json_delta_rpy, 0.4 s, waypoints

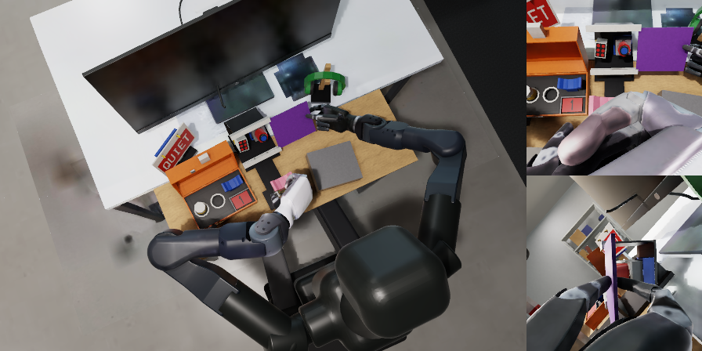R 538 -158 114, 32 94 14, 67 -11 -74, 4, tips 15 102 167, 16 125 181, 0 92 117, -19 97 120, -36 104 117. L 330 20 291, 59 1 -81, 1 -100 -1, 82, tips -8 73 167, -6 168 175, 10 97 113, 24 100 112, 41 104 109. Camera 177 167 1456, 18 -8 -98, -44 -90 0

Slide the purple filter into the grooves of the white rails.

{"right": {"position": {"x": -1.5, "y": 71.9, "z": 0.5}, "rotation": {"roll": 0.4, "pitch": -0.2, "yaw": 0.5}, "grip": 0.00, "thumb": {"thumb_x": 0.1, "thumb_y": -0.6, "thumb_z": 0.3}, "index": {"index_x": 0.0, "index_y": 0.4, "index_z": 0.2}, "middle": {"middle_x": 0.0, "middle_y": 0.0, "middle_z": -0.1}}, "left": {"position": {"x": 0.0, "y": 0.2, "z": -0.2}, "rotation": {"roll": 0.1, "pitch": 0.0, "yaw": 0.0}, "grip": 0.90, "thumb": {"thumb_x": -0.1, "thumb_y": 0.5, "thumb_z": 0.0}, "index": {"index_x": 0.1, "index_y": -0.5, "index_z": 0.1}, "little": {"little_x": 0.0, "little_y": 0.0, "little_z": -0.1}}}
